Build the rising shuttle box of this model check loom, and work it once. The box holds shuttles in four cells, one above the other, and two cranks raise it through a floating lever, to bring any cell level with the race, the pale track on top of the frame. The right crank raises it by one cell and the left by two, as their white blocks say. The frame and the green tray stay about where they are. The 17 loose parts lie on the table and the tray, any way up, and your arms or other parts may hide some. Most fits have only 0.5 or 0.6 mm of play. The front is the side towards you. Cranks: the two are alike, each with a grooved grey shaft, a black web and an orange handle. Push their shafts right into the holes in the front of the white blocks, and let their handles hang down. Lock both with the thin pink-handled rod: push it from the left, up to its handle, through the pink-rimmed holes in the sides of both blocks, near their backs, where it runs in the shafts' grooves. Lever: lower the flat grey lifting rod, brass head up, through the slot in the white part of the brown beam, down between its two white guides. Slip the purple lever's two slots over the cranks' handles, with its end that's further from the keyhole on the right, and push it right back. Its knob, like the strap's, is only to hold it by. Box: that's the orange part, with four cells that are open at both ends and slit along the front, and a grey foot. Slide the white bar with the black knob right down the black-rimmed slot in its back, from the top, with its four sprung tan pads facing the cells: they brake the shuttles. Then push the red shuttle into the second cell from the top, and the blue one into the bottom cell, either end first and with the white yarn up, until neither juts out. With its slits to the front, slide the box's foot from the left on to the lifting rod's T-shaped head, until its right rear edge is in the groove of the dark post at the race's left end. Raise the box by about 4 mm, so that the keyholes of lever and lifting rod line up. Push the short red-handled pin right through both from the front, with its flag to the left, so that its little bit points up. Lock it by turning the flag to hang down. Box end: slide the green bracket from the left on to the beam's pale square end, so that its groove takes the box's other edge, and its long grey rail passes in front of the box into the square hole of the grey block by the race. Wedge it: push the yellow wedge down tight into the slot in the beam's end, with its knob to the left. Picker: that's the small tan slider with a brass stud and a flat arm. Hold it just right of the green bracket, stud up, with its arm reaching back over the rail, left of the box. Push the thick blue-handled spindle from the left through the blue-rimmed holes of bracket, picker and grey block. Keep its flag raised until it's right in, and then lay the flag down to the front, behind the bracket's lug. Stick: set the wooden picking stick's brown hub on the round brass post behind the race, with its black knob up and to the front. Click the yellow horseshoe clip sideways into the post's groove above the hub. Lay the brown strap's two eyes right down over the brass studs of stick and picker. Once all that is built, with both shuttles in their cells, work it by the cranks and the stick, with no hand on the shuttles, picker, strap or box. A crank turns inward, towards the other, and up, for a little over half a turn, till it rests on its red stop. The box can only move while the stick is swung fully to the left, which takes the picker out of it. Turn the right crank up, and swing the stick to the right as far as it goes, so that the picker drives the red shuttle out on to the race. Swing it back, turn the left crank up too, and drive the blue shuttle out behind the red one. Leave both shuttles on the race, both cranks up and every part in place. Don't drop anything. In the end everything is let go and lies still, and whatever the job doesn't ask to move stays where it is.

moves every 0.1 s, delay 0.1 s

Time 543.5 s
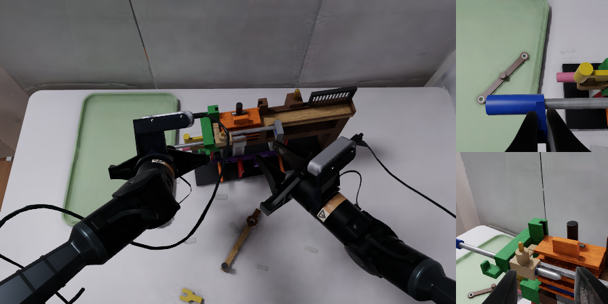C566 R517646316437513576577511562036 L467657322489576564599501516006

R554523478496518501500
R532515486498511500500
R515508492499505499500
R504504496
R500503497
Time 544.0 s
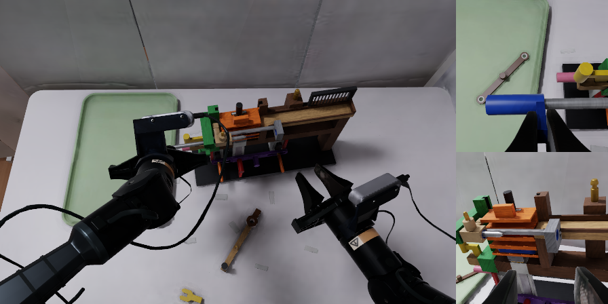C566 R534652310452515587588516546036 L467657322489576564599501516006

R500504497
R500504497
R500505497
R500505497
R500505497
R500505497
R499505497
R499505497
R499503498
R500503498
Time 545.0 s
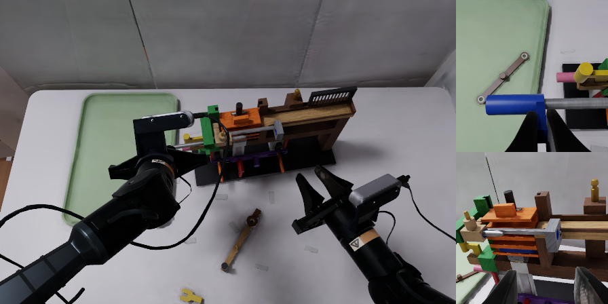C566 R534652309452515587588515546036 L467657322489576564599501516006

R500503498
R500503498 L502500500
R500503499 L505500500
R500503499 L509500500
R500503498 L512500501
R499503498 L516500502
R499502498 L518500502
